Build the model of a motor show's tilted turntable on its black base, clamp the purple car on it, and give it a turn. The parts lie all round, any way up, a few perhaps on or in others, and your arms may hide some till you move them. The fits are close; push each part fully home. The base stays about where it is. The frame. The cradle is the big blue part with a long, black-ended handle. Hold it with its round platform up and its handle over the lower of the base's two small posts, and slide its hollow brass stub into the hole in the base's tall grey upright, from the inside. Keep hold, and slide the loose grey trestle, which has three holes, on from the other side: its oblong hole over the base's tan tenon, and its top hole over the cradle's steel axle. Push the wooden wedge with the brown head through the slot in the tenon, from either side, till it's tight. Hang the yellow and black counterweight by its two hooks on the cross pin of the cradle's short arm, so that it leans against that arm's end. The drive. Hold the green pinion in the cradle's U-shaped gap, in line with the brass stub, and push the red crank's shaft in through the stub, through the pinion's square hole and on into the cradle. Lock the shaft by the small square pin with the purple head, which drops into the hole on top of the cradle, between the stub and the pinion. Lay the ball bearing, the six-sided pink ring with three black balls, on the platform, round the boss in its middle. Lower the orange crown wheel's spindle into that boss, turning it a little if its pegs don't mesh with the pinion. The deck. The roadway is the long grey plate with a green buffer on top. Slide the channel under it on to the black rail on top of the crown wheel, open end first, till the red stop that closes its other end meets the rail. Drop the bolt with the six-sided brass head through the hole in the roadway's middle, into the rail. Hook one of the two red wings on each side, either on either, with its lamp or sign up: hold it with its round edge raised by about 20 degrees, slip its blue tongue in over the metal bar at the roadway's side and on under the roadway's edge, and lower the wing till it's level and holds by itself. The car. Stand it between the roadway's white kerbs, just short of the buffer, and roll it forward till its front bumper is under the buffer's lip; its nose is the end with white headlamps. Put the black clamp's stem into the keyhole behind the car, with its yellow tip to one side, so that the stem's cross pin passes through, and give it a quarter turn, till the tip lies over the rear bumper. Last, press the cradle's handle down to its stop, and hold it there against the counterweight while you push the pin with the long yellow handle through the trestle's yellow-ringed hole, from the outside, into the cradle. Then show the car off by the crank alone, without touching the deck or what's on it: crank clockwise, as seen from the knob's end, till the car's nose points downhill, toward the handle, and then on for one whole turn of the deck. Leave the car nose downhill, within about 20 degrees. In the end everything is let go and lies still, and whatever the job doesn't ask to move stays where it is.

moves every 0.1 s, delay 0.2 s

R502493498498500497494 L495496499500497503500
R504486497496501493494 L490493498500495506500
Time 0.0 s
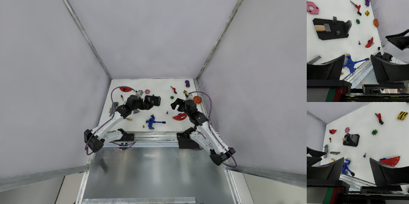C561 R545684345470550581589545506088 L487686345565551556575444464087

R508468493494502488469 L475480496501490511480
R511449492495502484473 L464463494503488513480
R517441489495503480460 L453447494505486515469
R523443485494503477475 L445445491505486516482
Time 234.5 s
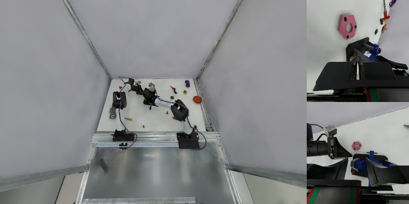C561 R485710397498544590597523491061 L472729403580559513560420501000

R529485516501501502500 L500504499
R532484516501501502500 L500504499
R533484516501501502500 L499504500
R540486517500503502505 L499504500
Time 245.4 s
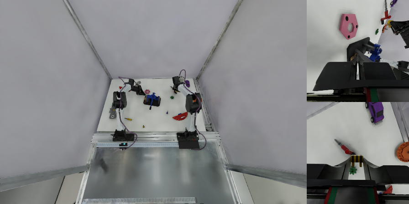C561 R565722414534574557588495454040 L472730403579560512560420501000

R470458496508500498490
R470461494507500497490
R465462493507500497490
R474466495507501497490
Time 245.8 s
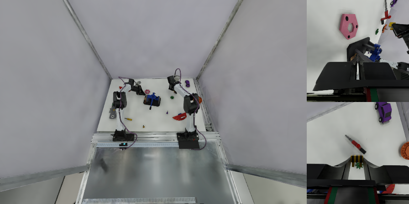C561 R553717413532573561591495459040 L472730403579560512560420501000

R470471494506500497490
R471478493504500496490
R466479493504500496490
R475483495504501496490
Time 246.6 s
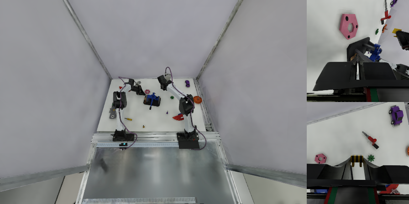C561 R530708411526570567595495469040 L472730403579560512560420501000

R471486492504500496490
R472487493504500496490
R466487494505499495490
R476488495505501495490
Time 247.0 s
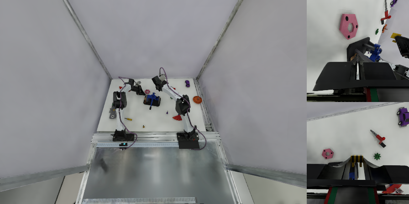C561 R517707410522569569597494475040 L472730403579560512560420501000

R474492492504500496490
R477494492504500496490
R479494495505501496490
R481493496505501496490
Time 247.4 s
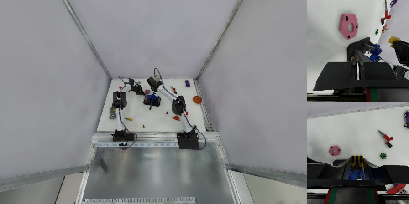C561 R506708409520568571598492480040 L472730403579560512560420501000

R489491496505502496490
R496493496505503497490
R501494497505504497490
R503497499505505497490
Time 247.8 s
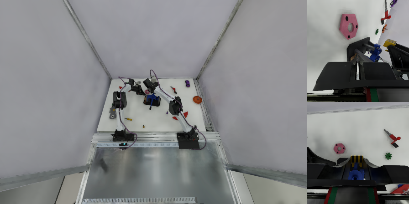C561 R498710408518567572598491484040 L472730403579560512560420501000

R501499499505504497490
R500500499505504498490
R500502499505504498490
R502504499505504498490
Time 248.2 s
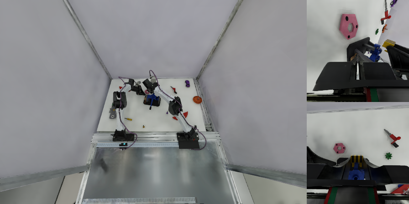C561 R498711408518567572598491484040 L472730403579560512560420501000

R503505499505504498490
R503502499505504498490
R503495500505504499490
R502489501506504500490
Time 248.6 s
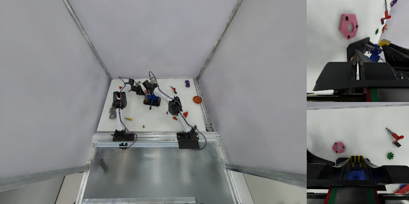C561 R498715407519567572598489484040 L472730403579560512560420501000

R502489501506504499490
R502489500506504499490
R503490500506504499490
R503491500505504499490
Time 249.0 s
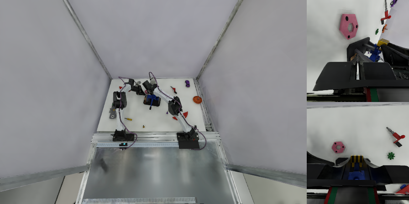C561 R498716407519567572598489484040 L472730403579560512560420501000

R503491499504503500490
R502488500503502500490
R502489501
R501489500
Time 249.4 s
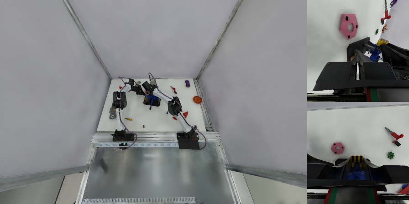C561 R498716407522564573598488481040 L472730403579560512560420501000

R501490500
R501490500
R501490500
R500491500
R500493500
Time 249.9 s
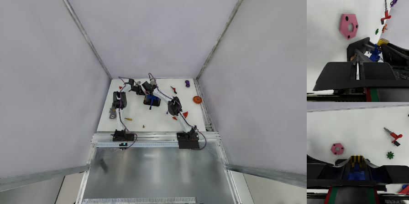C561 R498715407523564574597488480040 L472730403579560512560420501000

R500497500
hold
hold
hold
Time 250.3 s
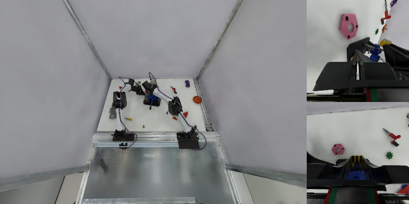C561 R498713407522563574597489480040 L472730403579560512560420501000

hold
R500502500
R500503500
R500503500
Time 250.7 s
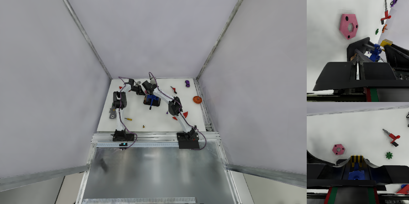C561 R498713407522563574597489480040 L472730403579560512560420501000

R499505499
R499507498
R498510498
R498512497
R498514497
R498516496
R497513497
R497510498
R496506499
R497506499
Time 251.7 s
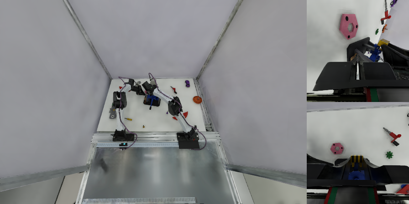C561 R498715407523564574597488480040 L472730403579560512560420501000

R498507499
R497507499
R498506499
R498505498
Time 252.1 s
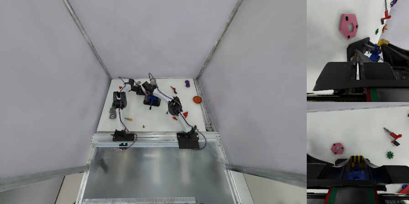C561 R498715407522563574597489480040 L472730403579560512560420501000

R499503499
hold
R500498501
R500498501
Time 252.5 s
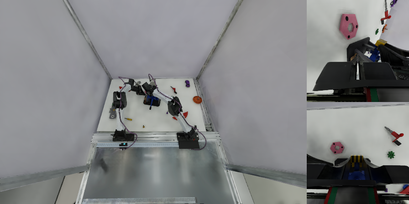C561 R498717406522563574597488481040 L472730403579560512560420501000

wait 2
R500499500
R500500500500499499490
R500502500
R500504500
R500505499
R501506499499499499490
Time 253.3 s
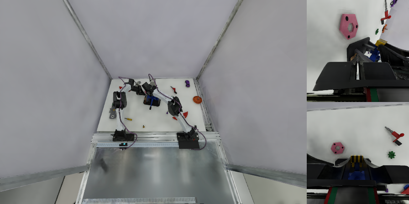C561 R497717406522563574597489480040 L472730403579560512560420501000

R501504499
R501503500498500500490
R501503500
R501503499
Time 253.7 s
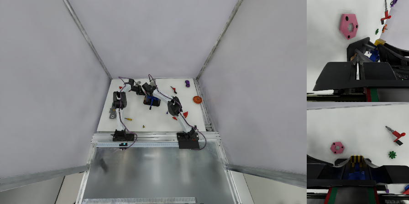C561 R497718406522563574597489480040 L472730403579560512560420501000

R502503499
R502504499497500500490
R503504499496500501490
R502504498496499502490
R500505497495499505490
R500505497494499508490
R500506497493499510490
R499507497492499510490
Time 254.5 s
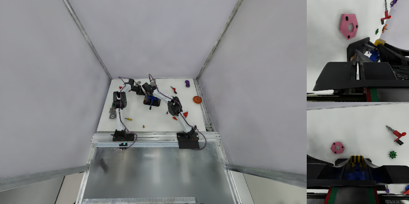C561 R497718406521564574598490480040 L472730403579560512560420501000

R499507497494499507490
R499507497495499505490
R499507497496499503490
R499507497496499502490
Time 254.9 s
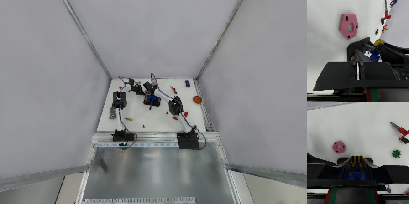C561 R497719406517568571598497480040 L472730403579560512560420501000

R499507497497499502490
R499507497497499502490
R499507497497499502490
R499506497497499501490
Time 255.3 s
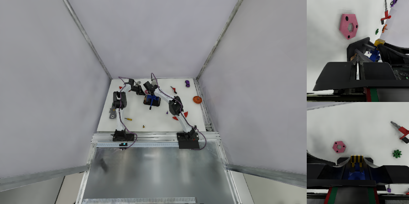C561 R497719406516569571598498480040 L472730403579560512560420501000

R499506497
R499506497
R499506497
R499506498
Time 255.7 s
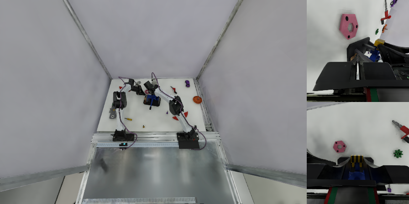C561 R497719406514570570598499480040 L472730403579560512560420501000

R500505498
R500506498
R500505498
R500505498
R501505498
R501505499
R501505499
R501505499
R501505498
R500504498
R500505498
R501504499
R501504499
R501503499
R500501499497500499490
R501502499
R501503499
R503503499
R505503499
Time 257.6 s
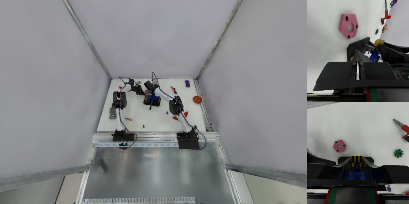C561 R497719406513572568598500481040 L472730403579560512560420501000

R505504499
R506505499
R504505498
R503505498
R501505498
R501505499
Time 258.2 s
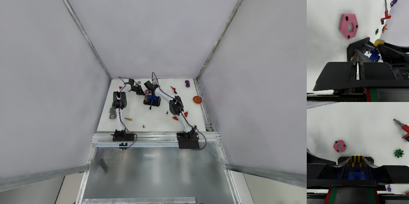C561 R497719406513572568598501481040 L472730403579560512560420501000

R501505499
R502505500
R502505500
R503505500
R502505500
R502504500
R502504500
R502504500
R502504500
R502504500
